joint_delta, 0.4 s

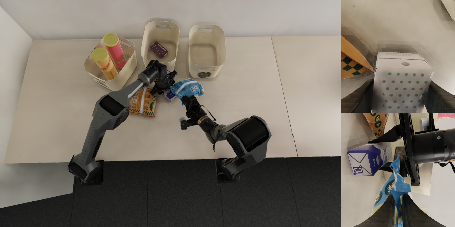R joints 31 100 -13 1 -66 -88, 302 -114 113, 82 48 -31, 29 13 95, 7. L joints -40 140 -114 -7 62 -74, 397 -26 29, 6 -15 -99, 64 -75 15, 50. Camera -20 -35 919, 30 -1 -95, -2 -100 1

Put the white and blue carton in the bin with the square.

R500500500500500500495 L507472517502509509495
